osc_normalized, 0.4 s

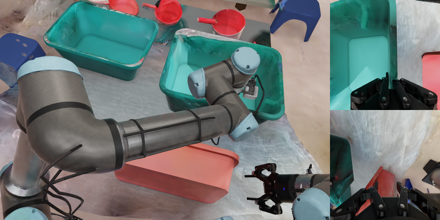R 286 -276 196, 14 48 -87, -92 -26 -29, 63. L 565 -141 200, 18 -1 -98, -98 1 -18, 7. Camera -6 1 956, 55 6 -84, 24 -97 9

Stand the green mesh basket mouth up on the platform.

[0.000, 0.000, 0.000, 0.000, 0.000, 0.000, -0.42, 0.002, -0.002, -0.144, -0.001, -0.003, -0.005, 1.00]
